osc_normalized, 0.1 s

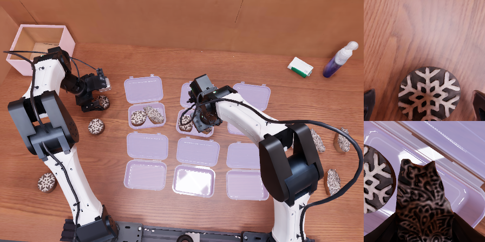R 382 -19 44, 15 8 -99, 49 -87 0, 43. L 454 382 44, 15 -34 -93, -93 -36 -2, 86. Camera 44 42 803, 41 2 -91, 8 -100 1

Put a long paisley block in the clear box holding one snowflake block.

[-0.001, 0.001, 0.003, 0.000, 0.000, 0.000, 1.00, 0.002, -0.001, 0.001, 0.005, 0.000, -0.008, -0.88]
